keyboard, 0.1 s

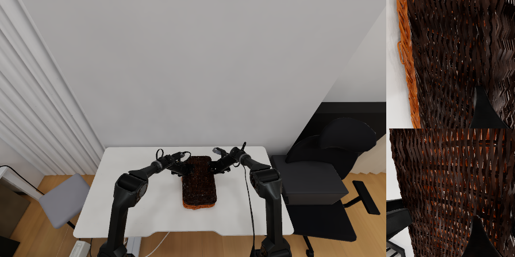R 120 949 545, -52 85 5, 85 52 1, 33. L -10 943 533, 52 83 20, 85 -53 -1, 34. Camera 1105, 1 73 68, 100 -1 0

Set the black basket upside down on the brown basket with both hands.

R> d6 w3 e1 l1 x1 L> a6 w3 q1 x1
